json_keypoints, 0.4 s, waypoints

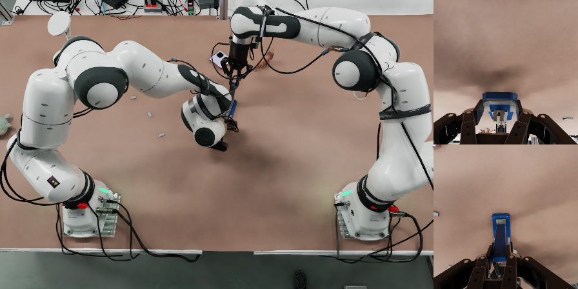R 467 -36 129, -44 12 -89, -30 -95 2, 25. L 353 1 17, 64 -20 -74, 30 95 1, 57. Camera -286 19 1137, 42 1 -91, 1 -100 -1
{"right": {"points": [520.2, -50.2, 235.7, 473.8, -14.3, 128.7, 460.4, -57.3, 129.5]}, "left": {"points": [276.5, 24.2, 106.4, 364.8, 37.3, 17.5, 341.8, -36.1, 17.0]}}

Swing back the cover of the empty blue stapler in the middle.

{"right": {"points": [547.5, -58.9, 218.9, 500.1, -33.9, 111.1, 494.3, -53.0, 111.1]}, "left": {"points": [273.7, 24.6, 107.0, 355.6, 19.6, 17.6, 345.4, -15.3, 17.6]}}
